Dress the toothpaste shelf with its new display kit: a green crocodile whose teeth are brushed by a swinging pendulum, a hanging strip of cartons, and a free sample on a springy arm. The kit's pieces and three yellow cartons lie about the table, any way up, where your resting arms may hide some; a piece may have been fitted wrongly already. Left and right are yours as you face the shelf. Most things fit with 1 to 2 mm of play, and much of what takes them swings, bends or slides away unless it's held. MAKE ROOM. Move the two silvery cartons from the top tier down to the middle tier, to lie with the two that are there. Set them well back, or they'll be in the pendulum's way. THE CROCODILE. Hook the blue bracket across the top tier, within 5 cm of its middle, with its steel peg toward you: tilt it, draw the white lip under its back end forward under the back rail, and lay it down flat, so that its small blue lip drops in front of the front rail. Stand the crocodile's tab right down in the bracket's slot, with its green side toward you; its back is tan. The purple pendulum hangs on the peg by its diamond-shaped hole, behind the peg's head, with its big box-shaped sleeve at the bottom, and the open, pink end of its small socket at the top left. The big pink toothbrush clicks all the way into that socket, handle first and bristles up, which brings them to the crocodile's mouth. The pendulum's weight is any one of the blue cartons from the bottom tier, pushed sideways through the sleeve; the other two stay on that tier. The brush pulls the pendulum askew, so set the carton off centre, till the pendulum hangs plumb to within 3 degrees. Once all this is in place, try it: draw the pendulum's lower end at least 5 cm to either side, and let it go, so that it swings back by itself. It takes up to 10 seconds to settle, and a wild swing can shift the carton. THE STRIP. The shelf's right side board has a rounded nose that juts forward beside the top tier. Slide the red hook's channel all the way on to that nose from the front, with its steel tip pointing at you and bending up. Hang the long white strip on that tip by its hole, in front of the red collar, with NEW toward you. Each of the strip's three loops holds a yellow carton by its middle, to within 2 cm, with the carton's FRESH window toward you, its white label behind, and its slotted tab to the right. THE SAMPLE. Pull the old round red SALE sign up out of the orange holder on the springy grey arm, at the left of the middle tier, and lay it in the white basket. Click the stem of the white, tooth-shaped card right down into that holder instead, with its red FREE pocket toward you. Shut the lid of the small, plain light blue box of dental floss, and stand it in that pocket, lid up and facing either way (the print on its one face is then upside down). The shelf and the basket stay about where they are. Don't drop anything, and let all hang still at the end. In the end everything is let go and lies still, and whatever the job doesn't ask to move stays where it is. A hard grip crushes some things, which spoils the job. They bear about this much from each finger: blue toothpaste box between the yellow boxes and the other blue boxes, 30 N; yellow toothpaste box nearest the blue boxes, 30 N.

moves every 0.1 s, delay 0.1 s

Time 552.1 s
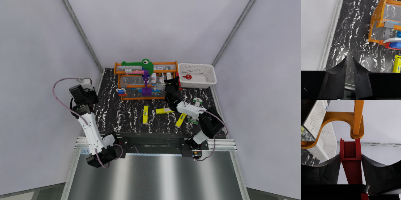C560 R549674396520501598497400502049 L409667351482562576598501522014

R504489498505502504490
R504490498504502503490
R504491498504502503490
R503491498504502503490
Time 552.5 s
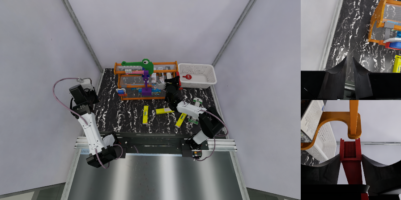C560 R549672397520499598498400500049 L409667351482562576598501522014

R503491498504501503490
R503491498504501503490
R503491498504501503490
R503491498504501503490
R503491498504501504490
R503492498504501503490
R503494498503501503490
R503495498502501502490
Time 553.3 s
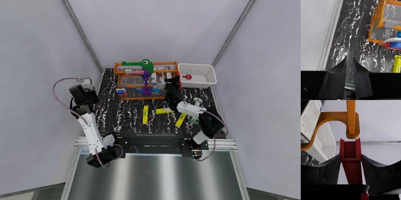C560 R549671397521498598499400498049 L409667351482562576598501522014

R503496498
R503496498
R505495499502502501490
R506493499502503501490
R507492500503504502490
R507492500503504502490
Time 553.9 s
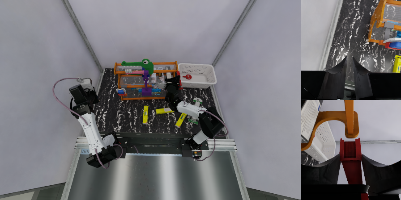C560 R550671397522497598499400497049 L409667351482562576598501522014

R505493502503503502490
R504495503
R502497503
R500499503
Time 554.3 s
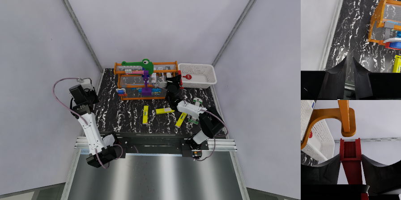C560 R552669397524495597500400495049 L409667351482562576598501522014

R499501505
R499501506
R500501507
R500500507
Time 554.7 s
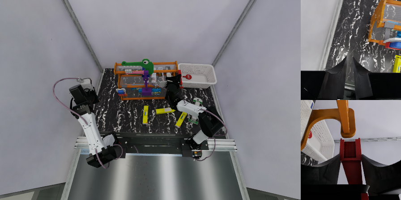C560 R552669398525495597500400495049 L409667351482562576598501522014

R499500507
R498500507
R500500500
R500500500500500500490
